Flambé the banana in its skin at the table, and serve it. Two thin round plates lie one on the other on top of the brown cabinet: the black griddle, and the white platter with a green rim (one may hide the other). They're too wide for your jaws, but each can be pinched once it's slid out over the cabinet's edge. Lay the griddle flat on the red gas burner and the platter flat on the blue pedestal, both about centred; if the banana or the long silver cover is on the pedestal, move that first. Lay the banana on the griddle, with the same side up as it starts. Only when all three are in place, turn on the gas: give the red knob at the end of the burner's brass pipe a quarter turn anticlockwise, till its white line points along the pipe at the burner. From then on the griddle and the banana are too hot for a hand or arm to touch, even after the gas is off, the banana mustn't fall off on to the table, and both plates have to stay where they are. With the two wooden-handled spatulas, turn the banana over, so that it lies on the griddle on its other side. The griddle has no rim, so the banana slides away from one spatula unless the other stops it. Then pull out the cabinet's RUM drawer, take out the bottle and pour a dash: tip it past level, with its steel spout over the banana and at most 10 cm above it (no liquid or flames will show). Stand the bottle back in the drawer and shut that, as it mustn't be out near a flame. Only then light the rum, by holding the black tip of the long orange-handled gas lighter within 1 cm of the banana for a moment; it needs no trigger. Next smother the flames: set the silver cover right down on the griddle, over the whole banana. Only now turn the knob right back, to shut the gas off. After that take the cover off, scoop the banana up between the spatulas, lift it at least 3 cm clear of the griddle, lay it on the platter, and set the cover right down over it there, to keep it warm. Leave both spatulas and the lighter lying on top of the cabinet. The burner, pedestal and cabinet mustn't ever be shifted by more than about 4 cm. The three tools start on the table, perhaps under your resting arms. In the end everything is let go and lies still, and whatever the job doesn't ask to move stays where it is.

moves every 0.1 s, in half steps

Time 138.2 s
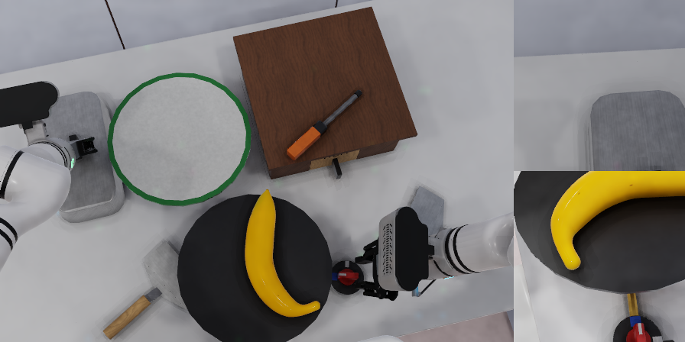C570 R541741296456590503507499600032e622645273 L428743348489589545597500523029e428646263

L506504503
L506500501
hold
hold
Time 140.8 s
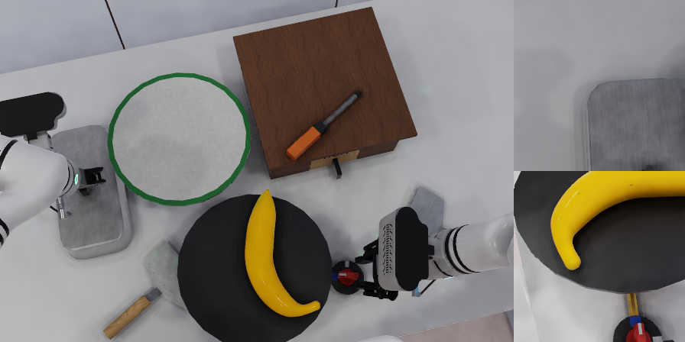C570 R541741296456590503507499600032e622645273 L433743332494596526597500523012e425643263

L501504480492500499490
L502504478492500499490
L503504480492498499490
L503504480494498499490
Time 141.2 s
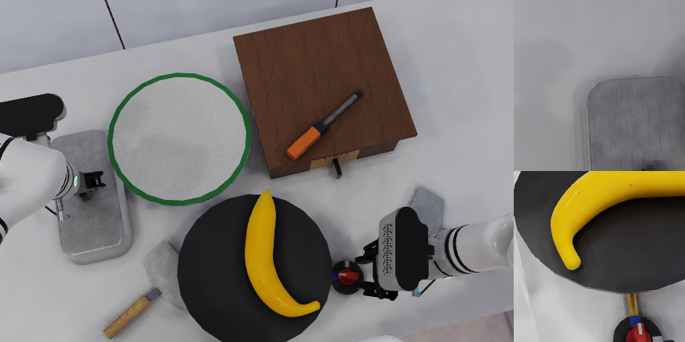C570 R541741296456590503507499600032e622645273 L433743330495597522597500523012e426643263

L505504483494498499490
L502504486
L500504490
L499504492
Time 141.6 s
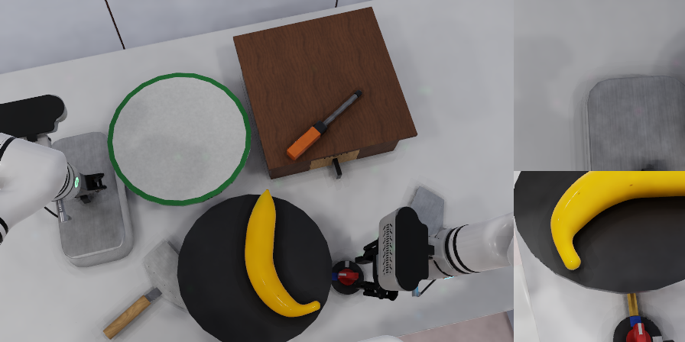C570 R541741296456590503507499600032e622645273 L434743329495598521597500523012e425643263

L499504492
L501504492
L501504492
L501504492
L501504492
L499500492
L499494492
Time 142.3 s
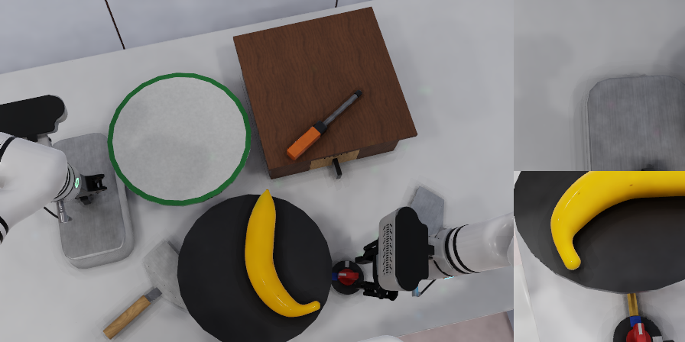C570 R541741296456590503507499600032e622645273 L434743328495598520597500523012e425642263

L493476495
L486458500
L467434505
L453422502502496500490
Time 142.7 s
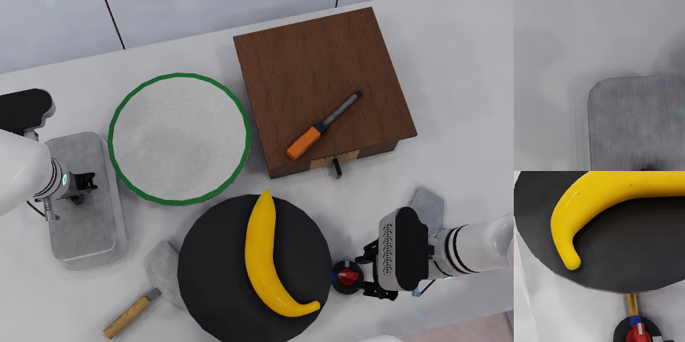C570 R541741296456590503507499600032e622645273 L431735327496598519597500523012e421637262

L447414501502494500490
L452414496502494500490
L488422490
L521430485504494501490
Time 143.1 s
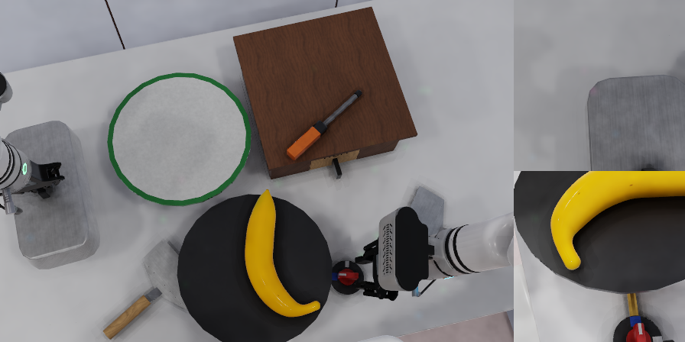C570 R541741296456590503507499600032e622645273 L426720324495598519596500528012e414629259

L549448484
L555460485504498503490
L557466485
L559466486502500500490
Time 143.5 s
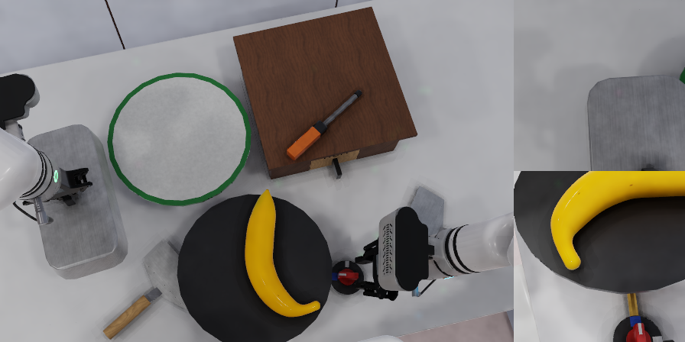C570 R541741296456590503507499600032e622645273 L438712319494598519595500531012e414625259

L559466486
L562468484502500500490
L563468484
L566468483502500500490
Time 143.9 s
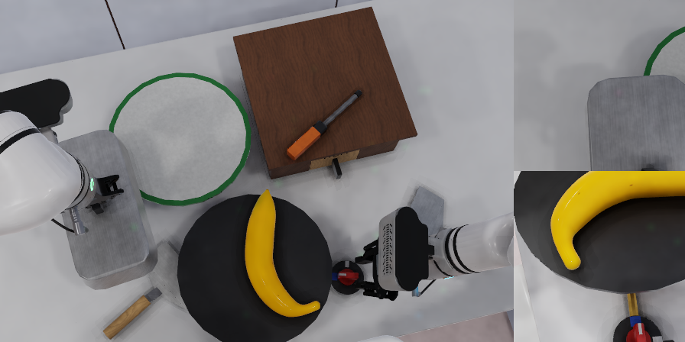C570 R541741296456590503507499600032e622645273 L449707314493598519594500533012e417622262

L568468483
L568470483502500500490
L570470483
L568470481502500500490
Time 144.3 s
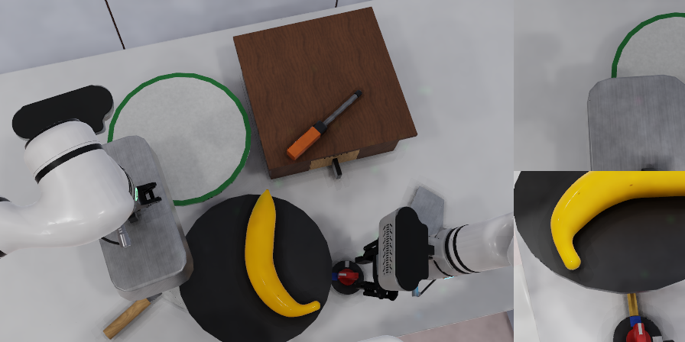C570 R541741296456590503507499600032e622645273 L462701310492598519594500535012e423619267

L572480484
L574488484502500498490
L572492484
L569502485
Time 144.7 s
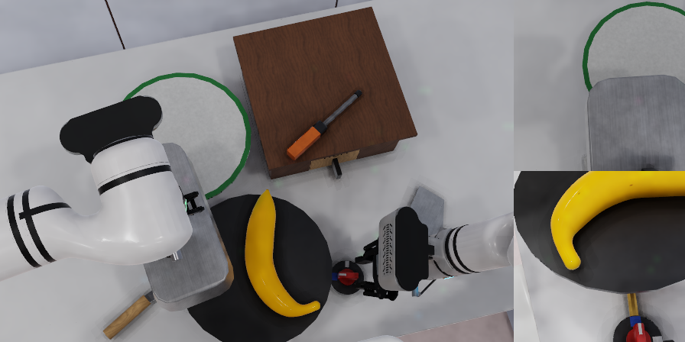C570 R541741296456590503507499600032e622645273 L475699306493598519593500537012e432619272

L573510488500500500490
L575514488
L575514488
L575516488
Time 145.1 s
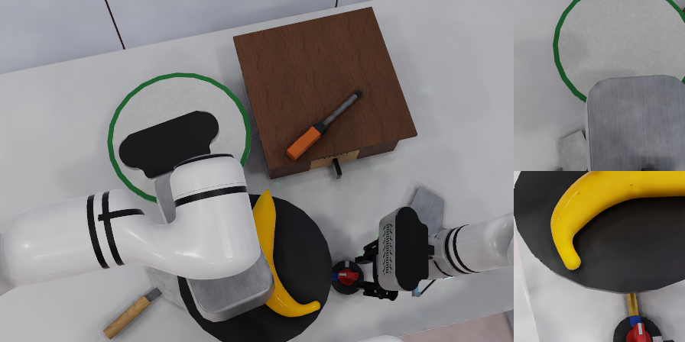C570 R541741296456590503507499600032e622645273 L489702303492598519593500538012e443620276

L569516489502500500490
L548510494
L539508494
L537508498
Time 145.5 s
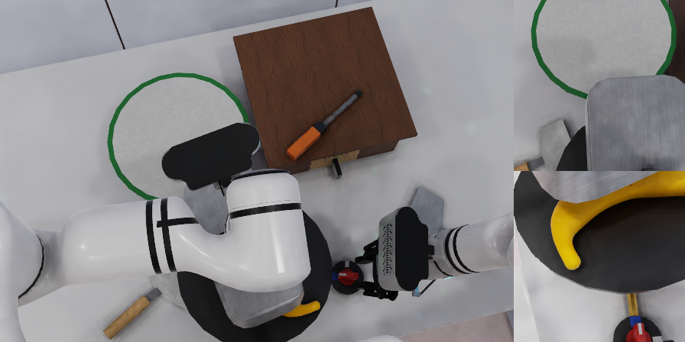C570 R541741296456590503507499600032e622645273 L498705301492598519592500538012e452622278

L537508496
L531506497
L525504498
L520502499
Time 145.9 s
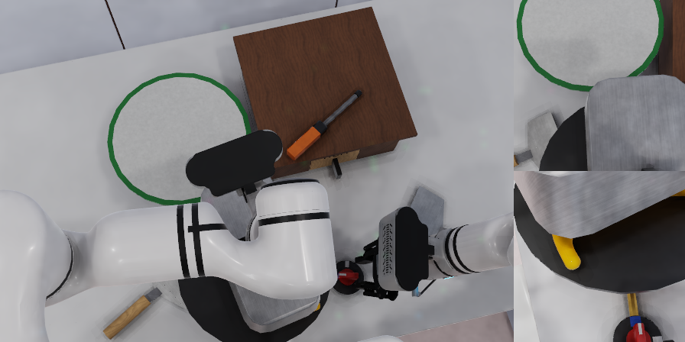C570 R541741296456590503507499600032e622645273 L503706300492598519592500538012e457623278

L514500502
L514500502
L516502503
L518502501502498498490
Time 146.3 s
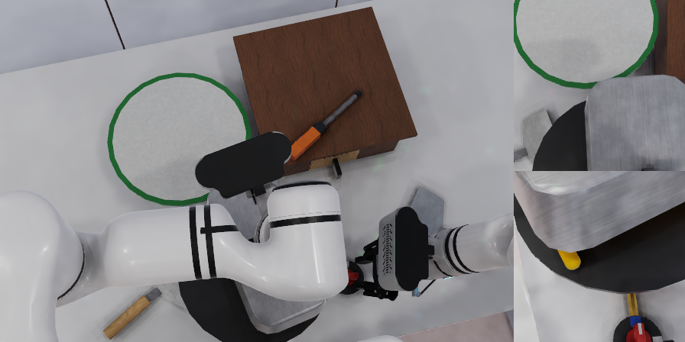C570 R541741296456590503507499600032e622645273 L505707300492598519592500538012e460623278

L516502501
L512500502
L508500503
L504498503
